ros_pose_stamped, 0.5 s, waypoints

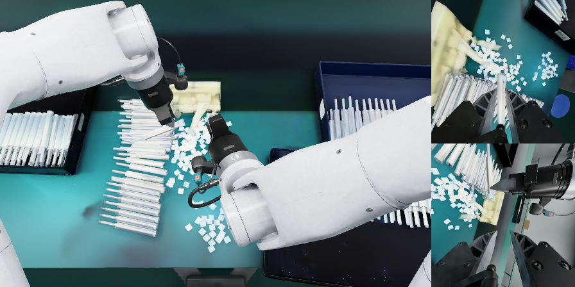R 410 1 220, 86 27 -42, 36 25 90, 23. L 452 110 142, -14 -18 -97, -93 -32 19, 14. Camera 107 -3 750, 43 0 -90, 0 -100 0
right_pose: {position: {x: 0.4100, y: 0.0012, z: 0.2198}, orientation: {x: 0.453, y: 0.712, z: 0.410, w: 0.345}}
right_gripper: {position: 0.0229}
left_pose: {position: {x: 0.4516, y: 0.1105, z: 0.1423}, orientation: {x: 0.812, y: -0.572, z: -0.003, w: 0.114}}
left_gripper: {position: 0.0144}

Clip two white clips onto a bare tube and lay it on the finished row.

right_pose: {position: {x: 0.4103, y: 0.0009, z: 0.2213}, orientation: {x: 0.453, y: 0.711, z: 0.412, w: 0.345}}
right_gripper: {position: 0.0226}
left_pose: {position: {x: 0.3155, y: 0.1647, z: 0.0779}, orientation: {x: 0.685, y: -0.727, z: 0.052, w: -0.010}}
left_gripper: {position: 0.0000}
